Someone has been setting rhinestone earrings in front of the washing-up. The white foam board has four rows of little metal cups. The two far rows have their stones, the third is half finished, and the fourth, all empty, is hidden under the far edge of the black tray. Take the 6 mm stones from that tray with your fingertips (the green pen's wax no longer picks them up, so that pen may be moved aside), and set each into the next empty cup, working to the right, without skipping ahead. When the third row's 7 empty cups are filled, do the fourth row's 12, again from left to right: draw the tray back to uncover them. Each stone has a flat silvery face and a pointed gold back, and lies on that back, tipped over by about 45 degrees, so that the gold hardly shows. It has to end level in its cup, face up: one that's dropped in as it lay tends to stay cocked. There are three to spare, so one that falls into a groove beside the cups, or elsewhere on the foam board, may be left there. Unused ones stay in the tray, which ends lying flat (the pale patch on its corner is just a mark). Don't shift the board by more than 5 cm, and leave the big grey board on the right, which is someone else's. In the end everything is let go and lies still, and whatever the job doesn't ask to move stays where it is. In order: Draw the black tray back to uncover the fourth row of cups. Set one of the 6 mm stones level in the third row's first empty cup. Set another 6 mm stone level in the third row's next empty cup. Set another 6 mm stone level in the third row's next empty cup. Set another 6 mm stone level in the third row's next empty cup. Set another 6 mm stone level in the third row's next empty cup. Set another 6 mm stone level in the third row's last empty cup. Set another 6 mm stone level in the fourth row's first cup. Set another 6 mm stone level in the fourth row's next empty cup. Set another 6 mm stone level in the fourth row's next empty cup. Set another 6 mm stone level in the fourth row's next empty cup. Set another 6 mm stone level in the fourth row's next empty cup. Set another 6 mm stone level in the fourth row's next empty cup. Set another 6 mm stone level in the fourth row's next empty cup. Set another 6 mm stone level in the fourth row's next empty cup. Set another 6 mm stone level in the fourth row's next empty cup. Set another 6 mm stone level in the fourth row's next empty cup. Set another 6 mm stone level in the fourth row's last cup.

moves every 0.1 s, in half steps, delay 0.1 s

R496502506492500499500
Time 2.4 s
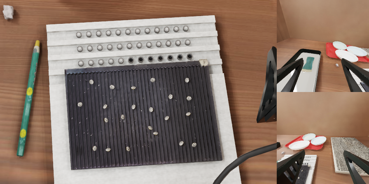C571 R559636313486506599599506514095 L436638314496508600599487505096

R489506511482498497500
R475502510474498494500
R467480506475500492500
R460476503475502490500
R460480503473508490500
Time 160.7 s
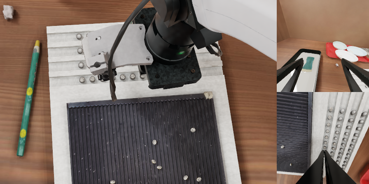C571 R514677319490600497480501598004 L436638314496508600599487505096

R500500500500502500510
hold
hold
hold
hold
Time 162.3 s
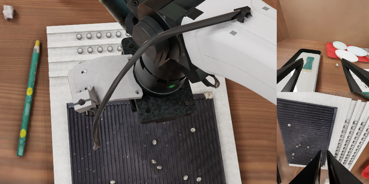C571 R512670305497600498479501598014 L436638314496508600599487505096

R521498459505504492500
R520498469505504492500
R518498473505504492500
R520502477505502492500
R520504479505502492500
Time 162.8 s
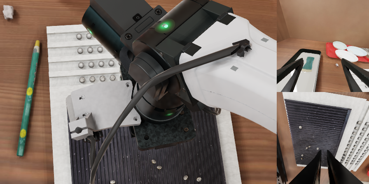C571 R512670298499600499480501598014 L436638314496508600599487505096

R520506479505502492500
R517508481505502492500
R519504485504502494500
R519502491504502496500
R516498495506502496500
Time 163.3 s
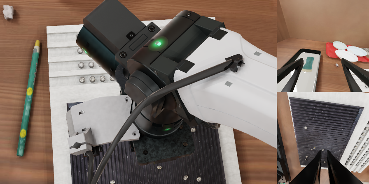C571 R513672294502600497481503598014 L436638314496508600599487505096

R514498497506500496500
R514498499506500498500
R514498499
R510498501
R506498502
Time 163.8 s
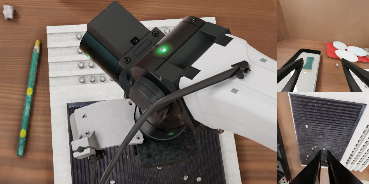C571 R514672294503600499481502598014 L436638314496508600599487505096

R504500500
hold
hold
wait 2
R500508500
R500514500
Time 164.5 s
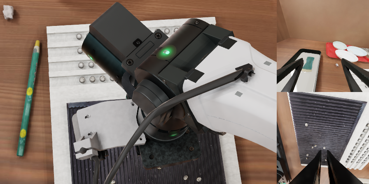C571 R515672294503600500481500598014 L436638314496508600599487505096

R502518500
R502520498
R502522498
R502526496
R502522496496500496500
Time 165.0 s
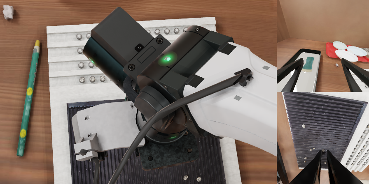C571 R514674295501600502481498598014 L436638314496508600599487505096

R504520494494500494500
R504518496494500494500
R504516496494500494500
R504514496494500496500
R504514496494500496500
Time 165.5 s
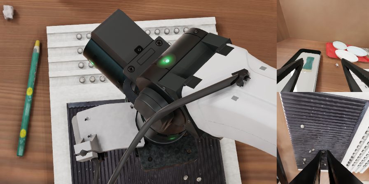C571 R515675295502600502481498598014 L436638314496508600599487505096

R502510496
R500506498
hold
hold
hold
R500500500500500500491
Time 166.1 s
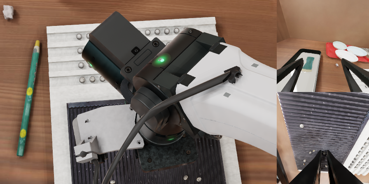C571 R515677294504600500481500598014 L436638314496508600599487505096

R500500500500500500491
hold
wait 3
R500490504499504508500
R500480506499508516500
R500466520496516530500
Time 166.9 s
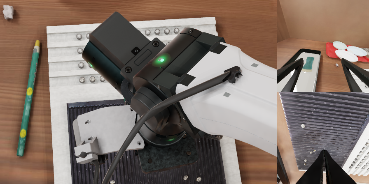C571 R515677294503600499482501598004 L436638314496508600599487505096

R504454530495520540500
R503454546494520548500
R502462558496516550500
R495472538495508538500
R491476541497506540500
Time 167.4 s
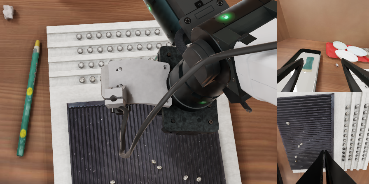C571 R519672305482598499499501600004 L436638314496508600599487505096

R488480551499506542500
R492484552499508536500
R489490541499506534500
R485490539504504532500
R489494535502504530500
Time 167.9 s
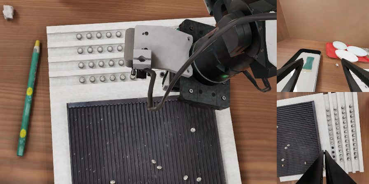C571 R520673314464593501507501600004 L436638314496508600599487505096

R490498523500504526500
R491498515498502522500
R493496508497500518500
R494502500497502518500
R494504500500504520500
